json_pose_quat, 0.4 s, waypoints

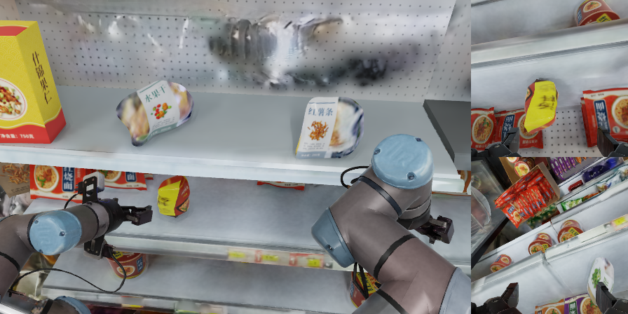R 375 -398 299, 49 -24 -84, 32 94 -8, 88. L 378 231 173, 84 3 -53, -2 100 2, 88. Camera -250 -248 877, 76 25 -59, 31 -95 0
{"right": {"position": [0.375, -0.398, 0.299], "rotation": [0.273, 0.147, 0.947, -0.082], "gripper": 0.088}, "left": {"position": [0.378, 0.231, 0.173], "rotation": [0.482, -0.005, 0.876, 0.015], "gripper": 0.088}}

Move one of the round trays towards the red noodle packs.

{"right": {"position": [0.342, -0.408, 0.493], "rotation": [0.391, 0.334, 0.844, -0.155]}}
